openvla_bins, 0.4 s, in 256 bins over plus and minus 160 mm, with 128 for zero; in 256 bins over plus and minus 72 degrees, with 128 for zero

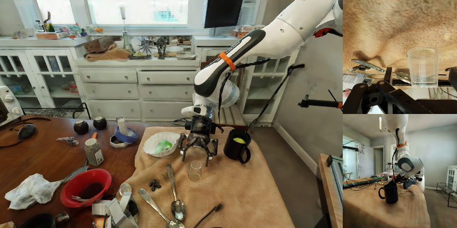R 84 182 602, -22 93 -31, 96 15 -25, 81. Camera 511, -1 -86 -51

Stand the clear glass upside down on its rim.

132 80 119 128 128 128 238
